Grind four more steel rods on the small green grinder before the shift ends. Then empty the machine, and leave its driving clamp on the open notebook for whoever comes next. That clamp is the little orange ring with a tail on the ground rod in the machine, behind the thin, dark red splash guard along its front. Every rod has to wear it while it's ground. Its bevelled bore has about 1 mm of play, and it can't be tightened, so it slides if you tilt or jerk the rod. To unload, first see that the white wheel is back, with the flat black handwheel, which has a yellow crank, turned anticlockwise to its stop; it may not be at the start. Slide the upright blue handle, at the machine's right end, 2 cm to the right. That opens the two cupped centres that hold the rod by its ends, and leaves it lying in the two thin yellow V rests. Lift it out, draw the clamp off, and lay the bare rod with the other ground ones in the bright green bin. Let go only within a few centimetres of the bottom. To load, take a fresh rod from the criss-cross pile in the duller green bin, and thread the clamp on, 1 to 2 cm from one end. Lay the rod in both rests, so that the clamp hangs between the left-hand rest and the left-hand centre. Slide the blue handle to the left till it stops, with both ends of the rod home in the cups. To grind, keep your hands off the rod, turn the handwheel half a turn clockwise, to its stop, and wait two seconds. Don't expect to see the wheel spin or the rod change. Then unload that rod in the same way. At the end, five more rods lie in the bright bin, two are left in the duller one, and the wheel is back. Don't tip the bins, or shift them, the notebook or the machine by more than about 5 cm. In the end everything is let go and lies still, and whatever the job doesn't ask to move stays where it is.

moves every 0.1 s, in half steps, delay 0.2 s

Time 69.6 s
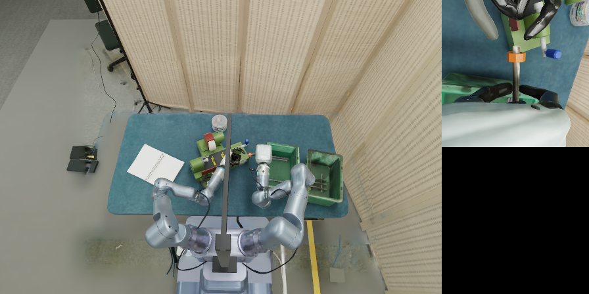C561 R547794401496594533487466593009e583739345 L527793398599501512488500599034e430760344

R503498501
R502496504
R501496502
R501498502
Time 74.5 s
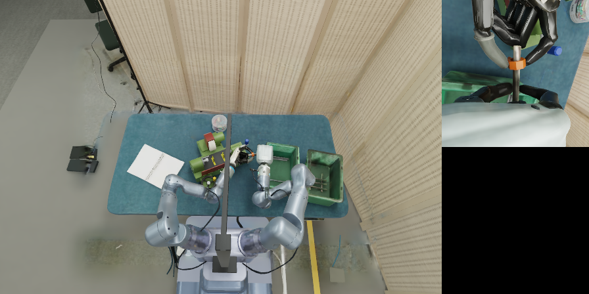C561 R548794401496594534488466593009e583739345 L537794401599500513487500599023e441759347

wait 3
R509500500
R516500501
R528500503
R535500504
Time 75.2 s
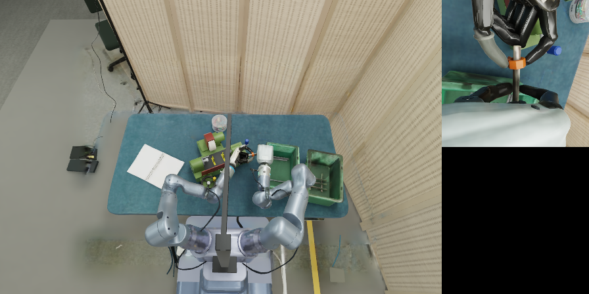C561 R549794401496594534488466593009e584738344 L537794401599500513487500599023e441758347

R541502503497502499496
R542504501
R547514487488506499496
R552524474479510498496
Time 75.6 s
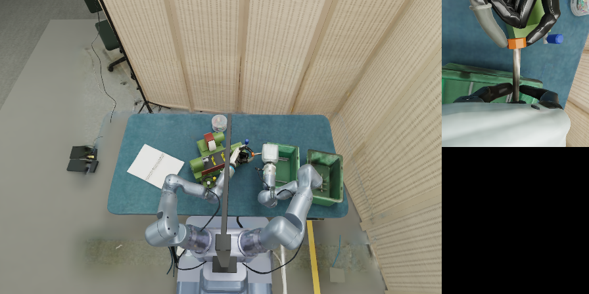C561 R555794402496594534489466593009e589735342 L537793401599500513487500599023e441758347

R556526468476512500496
R557526465473512499496
R557528465473512499496
R555528466473512499496
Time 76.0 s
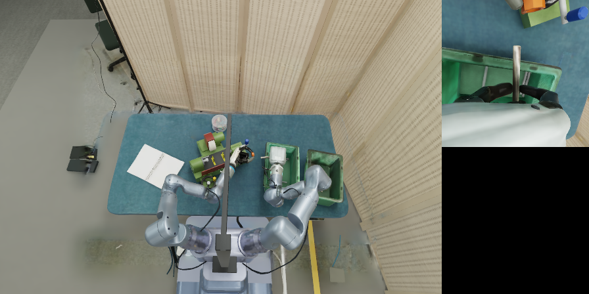C561 R566798397498598520495480598009e595729338 L537793400599500513487500599023e441758347

R553530467473514499496
R549532469476514500496
R534546478474512501496
R518558487474510501496
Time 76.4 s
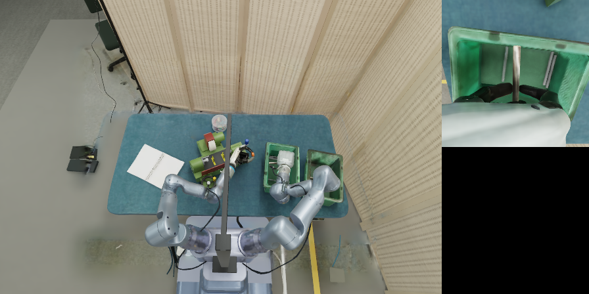C561 R577804390500600502504498600009e598721335 L537793400599500513487500599023e441758347

R503564497476508504496
R497570497474508505496
R495570498476508504496
R492570497477506504496
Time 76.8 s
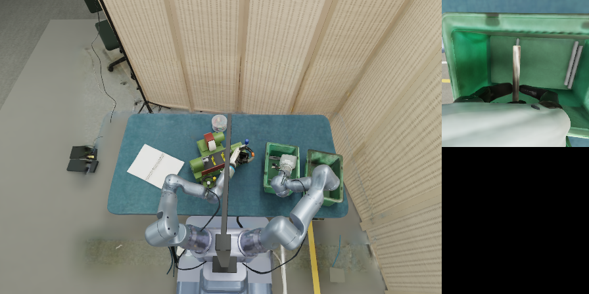C561 R581816388499599483511517598009e597721336 L537793400599500513487500599023e441758347

R496572495486504502496
R498570495495502502496
R499544494
R501536497
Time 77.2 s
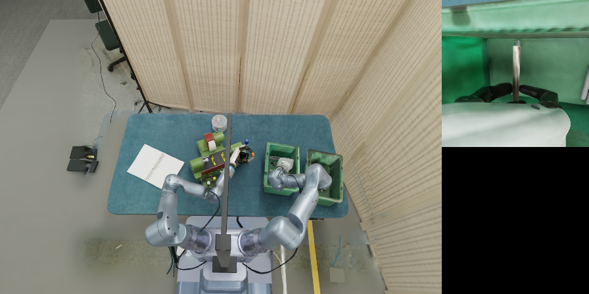C561 R581830389496596472515528595009e593728339 L537793400599500513487500599023e441758347

R501538502
R499540494
R500530496
R501524497
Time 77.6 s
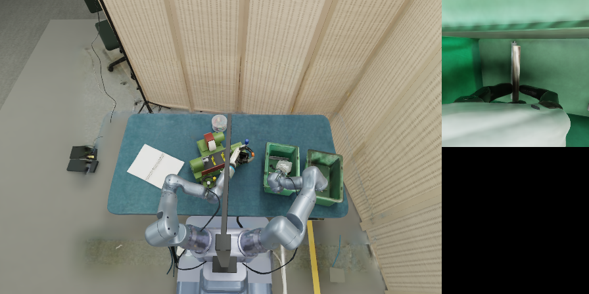C561 R581838389496596472514529595009e592735340 L537793400599500513487500599023e441758347

R501522497
R499520498
R499518498
R501516497
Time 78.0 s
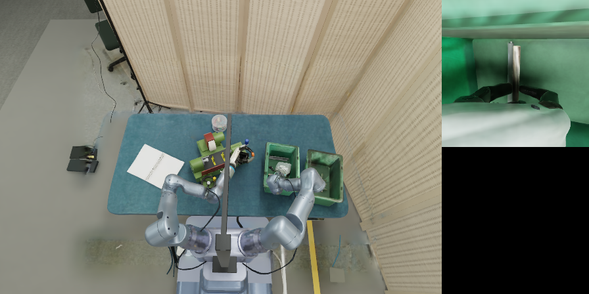C561 R581843389496596472514529595009e592739340 L537793400599500513487500599023e441758347

R503516497
R501514497
R498508496
R501504497
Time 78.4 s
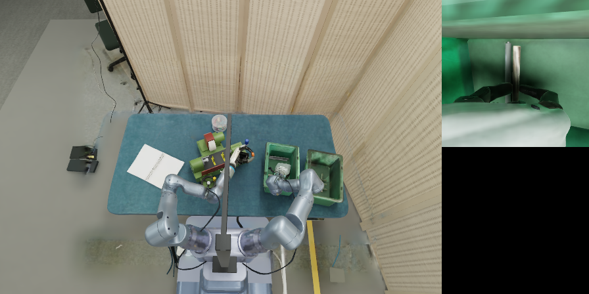C561 R581845389496596472514529595009e591742339 L537793400599500513487500599023e441758347

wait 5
R499500498500500500517
R499500498500500500517
R500500500500500500507
hold
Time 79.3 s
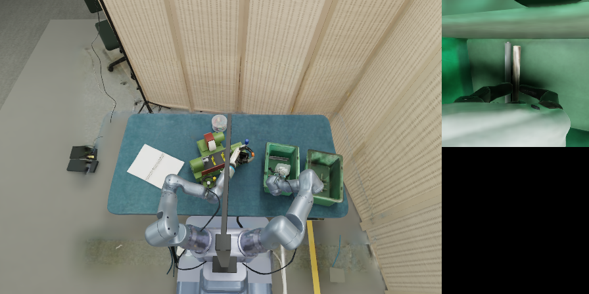C561 R581846388496596471514529595011e591742339 L537793400599500513487500599023e441758347

hold
hold
R499484498
R500466500
R502428505
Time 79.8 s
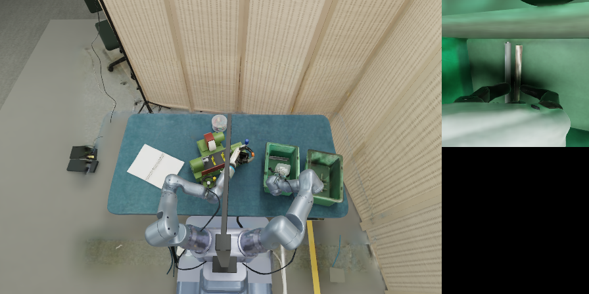C561 R581846388496596471514529595014e591741339 L537793400599500513487500599023e441758347

R500402504
R501386508
R502384505
R507388506
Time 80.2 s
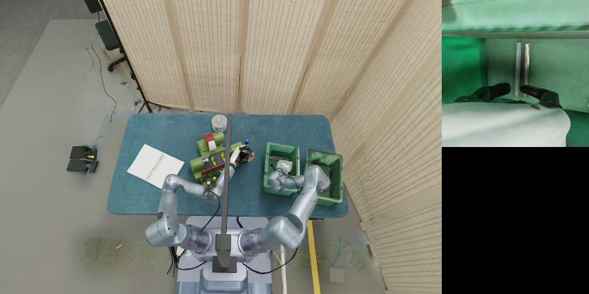C561 R580831388496596471514530594014e594729339 L537793400599500513487500599023e441758347

R508396503
R525430502
R540460501498502501500
R559486495
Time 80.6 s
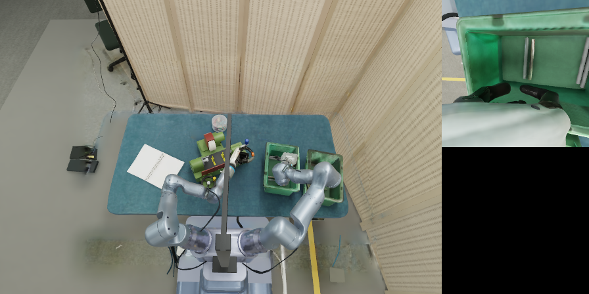C561 R583809388496596471514529595014e596710334 L537793400599500513487500599023e441758347

R565494499499504503500
R573500496
R570500499500502500500
R570502499497502499500
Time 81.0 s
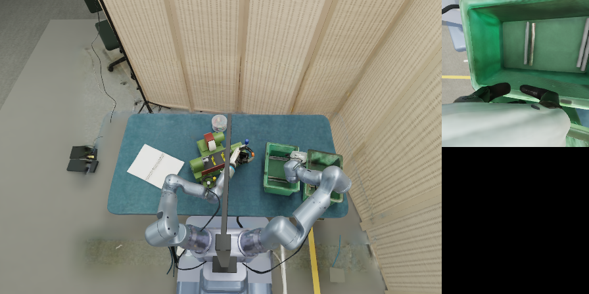C561 R594806388495595470515531594014e600705327 L537793400599500513487500599023e441758347

R570500499
R569500497498504501500
R569500497
R567500498501504502500
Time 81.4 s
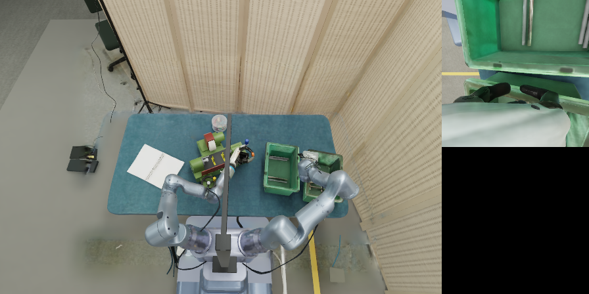C561 R609806387495595468517532593014e604703322 L537793400599500513487500599023e441758347

R569502497498504501500
R568502495
R556500499
R539500498
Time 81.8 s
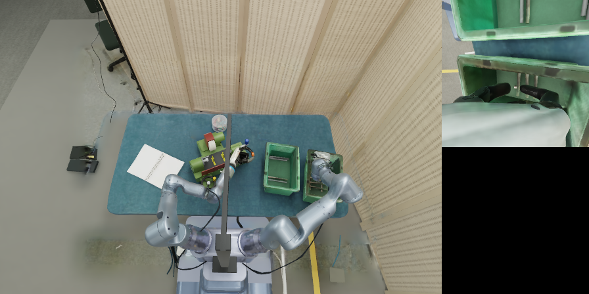C561 R624807387495594467518533592014e605703319 L537793400599500513487500599023e441758347

R530506499499502503500
R527510501
R524508500
R516508501
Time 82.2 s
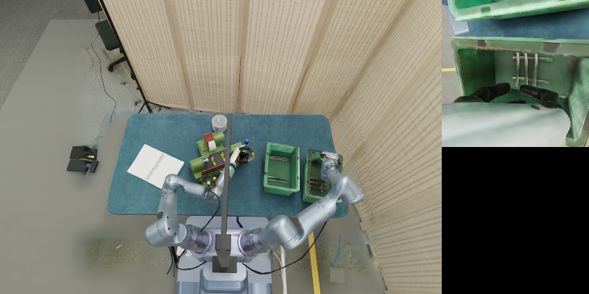C561 R633808386494594466519534592014e606704318 L537793400599500513487500599023e441758347

R513504499
R504508500
R503512501
R503514501
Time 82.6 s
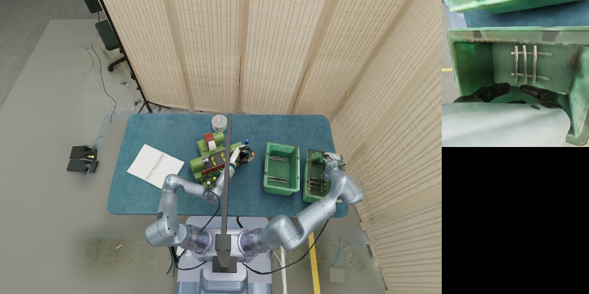C561 R636809386493594466519534592014e606705319 L537793400599500513487500599023e441758347

R505512502
R505512502
R503506501
hold
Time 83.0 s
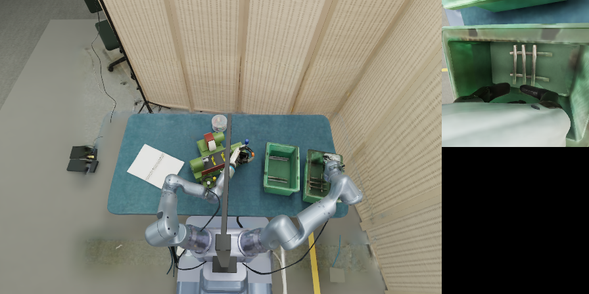C561 R636812386493594466519534592014e607708319 L537793400599500513487500599023e441758347

hold
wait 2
R501512502
R501524502
R499544498
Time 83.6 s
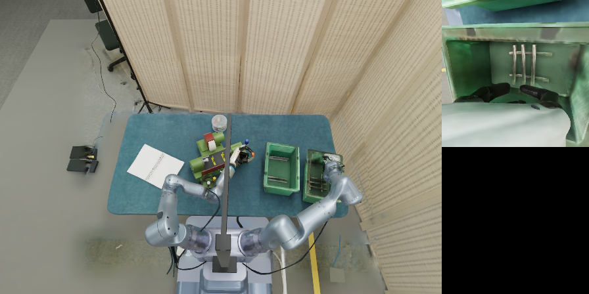C561 R637813386493594467519534592014e608709319 L537793400599500513487500599023e441758347

R500558500
R499566498
R499564498
R499564498
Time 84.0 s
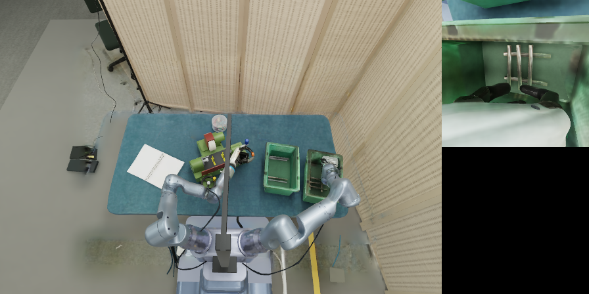C561 R637822386493594467519534592014e610718319 L537793400599500513487500599023e441758347

R499564498
R497538499
R498532501
R502534504
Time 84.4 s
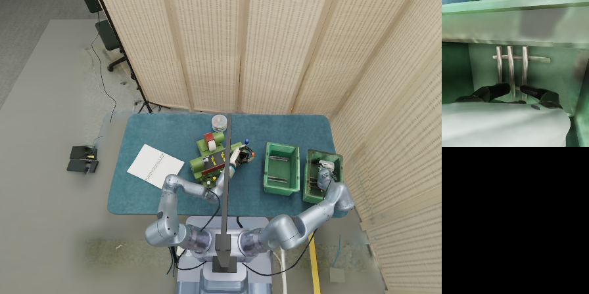C561 R637835386493594466519534592014e611730319 L537793400599500513487500599023e441758347

R495540498
R496522500
R498518501
R501518502
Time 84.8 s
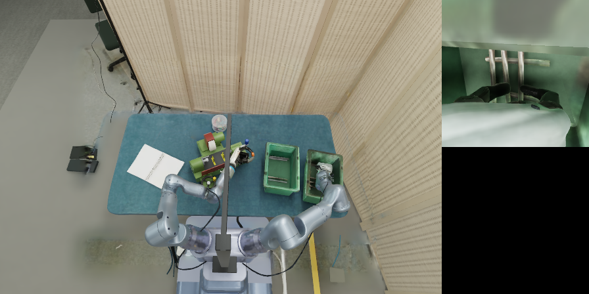C561 R637841386493594466519534592014e610736320 L537793400599500513487500599023e441758347

R497520499
R496516500
R497510499
R498510501
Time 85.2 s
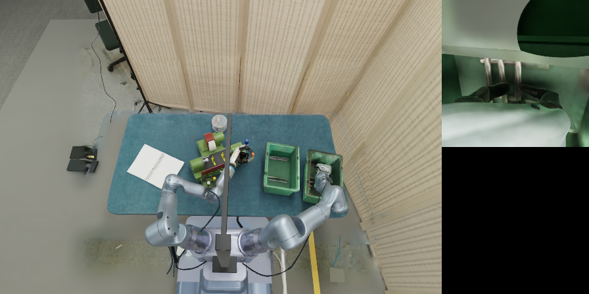C561 R637845386493594466519534592014e609740320 L537793400599500513487500599023e441758347

R501512502
R498516501
R496510502
R497504499500502500482
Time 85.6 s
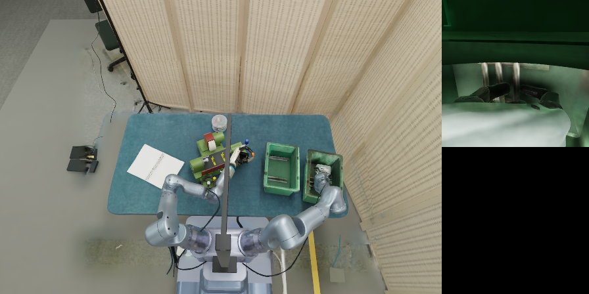C561 R637847386493594466519534592014e609742320 L537793400599500513487500599023e441758347

R498500501500502500482
R496500502500500500495
hold
hold
